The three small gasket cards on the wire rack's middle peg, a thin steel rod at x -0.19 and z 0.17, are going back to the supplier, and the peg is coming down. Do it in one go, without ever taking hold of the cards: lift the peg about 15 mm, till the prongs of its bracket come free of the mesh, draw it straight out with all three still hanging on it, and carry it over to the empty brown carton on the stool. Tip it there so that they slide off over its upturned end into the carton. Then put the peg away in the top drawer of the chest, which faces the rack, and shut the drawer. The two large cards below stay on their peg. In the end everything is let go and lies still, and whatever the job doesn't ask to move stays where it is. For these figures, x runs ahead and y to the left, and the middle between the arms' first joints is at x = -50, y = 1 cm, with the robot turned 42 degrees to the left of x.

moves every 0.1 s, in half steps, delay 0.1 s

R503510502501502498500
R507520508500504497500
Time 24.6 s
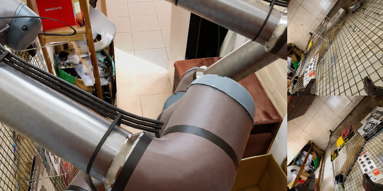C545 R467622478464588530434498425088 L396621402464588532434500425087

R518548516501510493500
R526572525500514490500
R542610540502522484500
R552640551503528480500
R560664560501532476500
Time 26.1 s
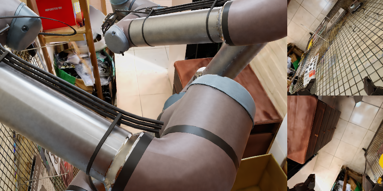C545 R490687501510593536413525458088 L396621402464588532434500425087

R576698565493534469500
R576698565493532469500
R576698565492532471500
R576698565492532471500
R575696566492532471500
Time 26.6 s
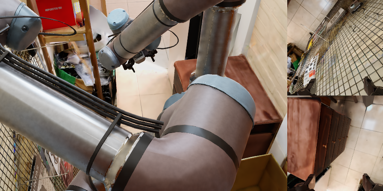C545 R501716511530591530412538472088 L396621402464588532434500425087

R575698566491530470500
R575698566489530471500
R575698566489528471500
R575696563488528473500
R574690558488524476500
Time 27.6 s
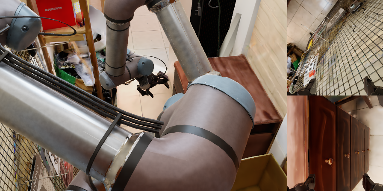C545 R523772529558581509420559490088 L396621402464588532434500425087

R567624514
R565616510
R553594506
R543576506
R530550503
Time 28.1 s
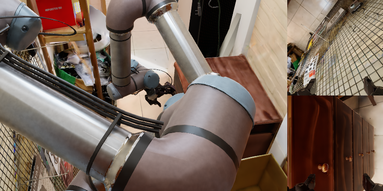C545 R533790531560580507421560491088 L396621402464588532434500425087

R518532504
R509518502
R504510501
R502504501
hold
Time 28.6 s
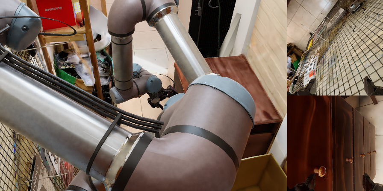C545 R535795531560580507421561491088 L396621402464588532434500425087

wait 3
R506502499
R508506499
R516510499
R521514499
R527518498
R527518498
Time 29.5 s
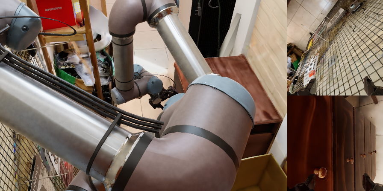C545 R537796531560580507421561491088 L396621402464588532434500425087

R527520498
R524520498
R518520499
R513518500
R508516499
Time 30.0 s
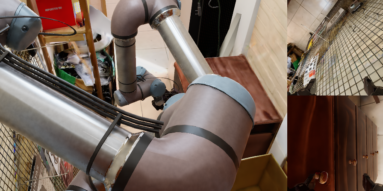C545 R541799531560580507421561491088 L396621402464588532434500425087

R506514499
R503510500
R500506500
R493504499
R487502497
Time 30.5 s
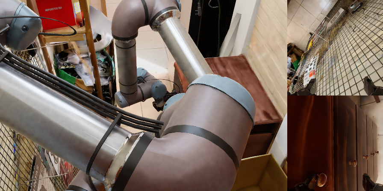C545 R542801531560580507421561491088 L396621402464588532434500425087

R465502496
R448500492
R422500490
R401500487
R386498487
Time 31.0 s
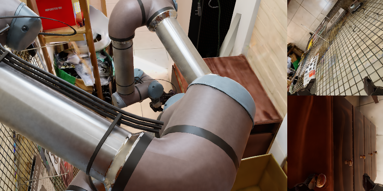C545 R537802530560579507421561491088 L396621402464588532434500425087

R377498485
R371498486
R370498485
R367498485
R367498485
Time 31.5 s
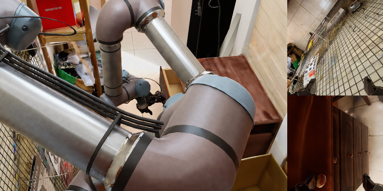C545 R519802528560579507421561491088 L396621402464588532434500425087

R367498485
R369496486
R379496487
R390496488
R413496491
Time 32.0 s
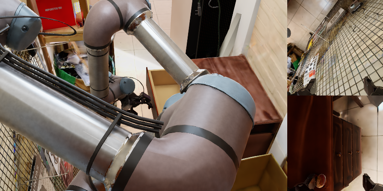C545 R500802526560579507421561491088 L396621402464588532434500425087

R432496493
R455496496
R471496498
R483496499
R490496500
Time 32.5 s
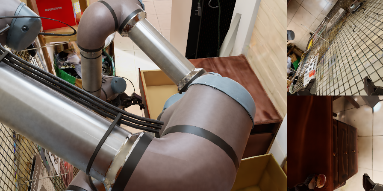C545 R491802525560579507421561491088 L396621402464588532434500425087

R493498499
R497498500
hold
hold
hold
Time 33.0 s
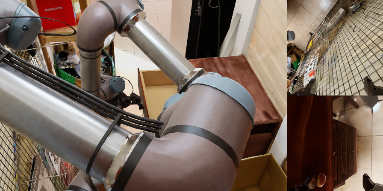C545 R490801525560580507421561491088 L396621402464588532434500425087

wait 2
R503490500
R503478500
R498448496499498502500
R493420489500494503500
R472388468501482508495
R448366447502470514495
R428350426501458518491
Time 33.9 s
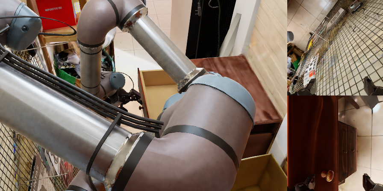C545 R489793524559581509420559489088 L396621402464588532434500425087

R415340414500452523491
R407336405499446524491
R403332399498444526492
R402332398496442528490
R402330395496442528491
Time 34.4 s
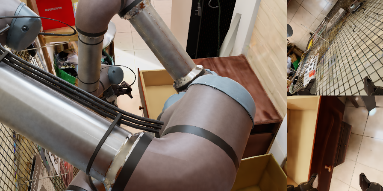C545 R476768512545587522419550469077 L396621402464588532434500425087

R402330395495442526490
R400330394493440525491
R400332394490440525490
R400334391489440524492
R398338387487438523490
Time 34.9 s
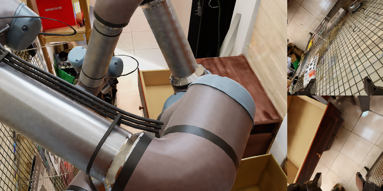C545 R460743496524592530426537444066 L396621402464588532434500425087

R396342383486436522491
R394352379484434521490
R392362375482432519491
R390376374481430515489
R387388371481430515490
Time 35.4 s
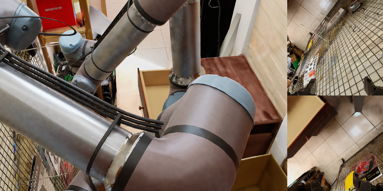C545 R444719479503596527446524420055 L396621402464588532434500425087

R387404369479430511490
R387416369480430510491
R387430366479430507490
R387440366479430504491
R386456363480430502490
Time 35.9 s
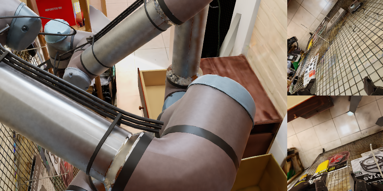C545 R427705460489598515478512403044 L396621402464588532434500425087

R385468362480430500491
R392510375483436499492
R401548390484444498493
R422582419488460499500
R440604443493472499500
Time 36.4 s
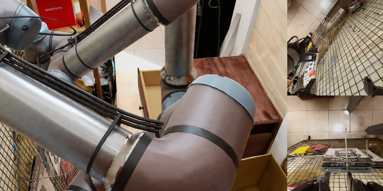C545 R410703441486599501511503401033 L396621402464588532434500425087

R460596466496484499500
R475584480498492499500
R487560490
R495538494
R498522496
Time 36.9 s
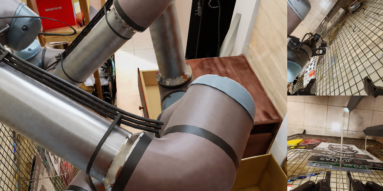C545 R404715436486599498520500402031 L396621402464588532434500425087

R500514497
R501508498
R501506498
R501504498
hold
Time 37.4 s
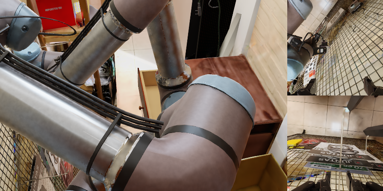C545 R404717435487599497521500402031 L396621402464588532434500425087

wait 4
R496504499
R490510497
R473526492500504500500
R457538487499506502500
R457554487499506502500
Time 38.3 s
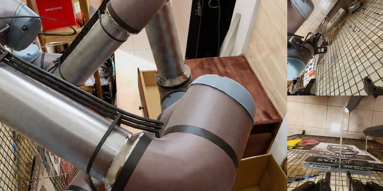C545 R403719435487599498520500402031 L396621402464588532434500425087

R463568489
R473564492
R481556495
R488538496
R491524498
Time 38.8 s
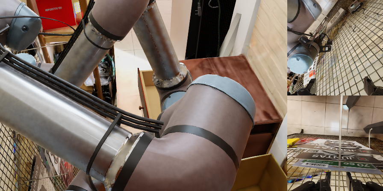C545 R398728433487599497518500402031 L396621402464588532434500425087

R496512499500502500469
R496506499500502500469
R497502500500502500469
hold
R497500500502500501483
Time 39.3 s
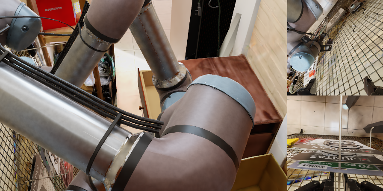C545 R398730433487599498517500401012 L396621402464588532434500425087

hold
hold
hold
hold
hold
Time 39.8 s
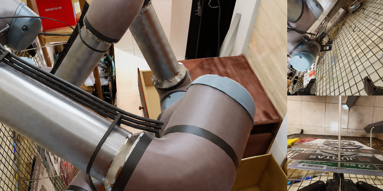C545 R398731433487599498517500401005 L396621402464588532434500425087

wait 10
R498496499498500503496
R498494499498500506496
R498492499498500506496
R497490500498500509496
R497490500498500509496
R497488500498500509496
R497488500498500509496
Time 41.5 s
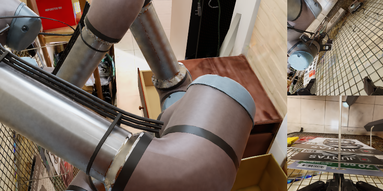C545 R397730433484599497517500401005 L396621402464588532434500425087

R497488500498500509496
R497490500498500509496
R497492500498498506496
R498494499
R498494499
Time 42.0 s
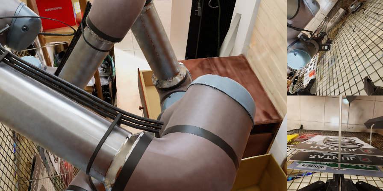C545 R397729433481598497517500401005 L396621402464588532434500425087

R498494499
R498494499
R500494500
R500494500
R499494502500500503496
R499492502499500504496
R499492502499500507496
R499492502499500507496
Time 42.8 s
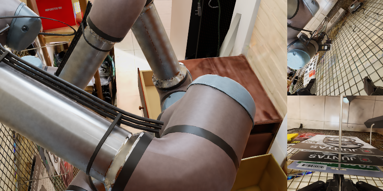C545 R397729433480598496517500402005 L396621402464588532434500425087

R499492502499500507496
R498492499499500507496
R498492499499500507496
R498490499498500509496
R498492499498500506496
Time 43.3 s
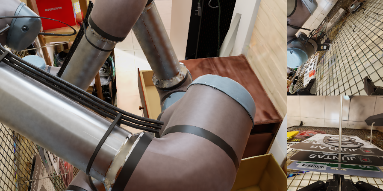C545 R397728433476597496517500402005 L396621402464588532434500425087

R498494499
R500496500
hold
hold
hold
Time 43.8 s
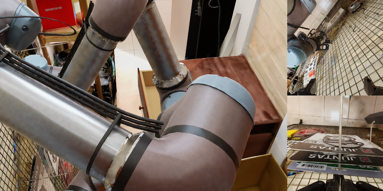C545 R397727433474596495517500402005 L396621402464588532434500425087

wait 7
R500498500
hold
R504498501
R509498502
R513498503
R518500504
R531500506
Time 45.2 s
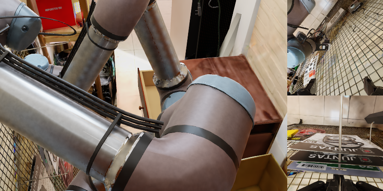C545 R398727433474596495517500402005 L396621402464588532434500425087

R542500508
R564498519501502498496
R583496530501504496496
R596486565502510494496
R604476594502516491496
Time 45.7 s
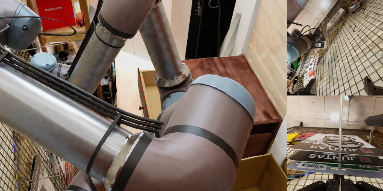C545 R405727435475597496517500401005 L396621402464588532434500425087

R613468629500522490496
R619460653501528488496
R625456668501530488496
R632454676501532488496
R640454675500534487496
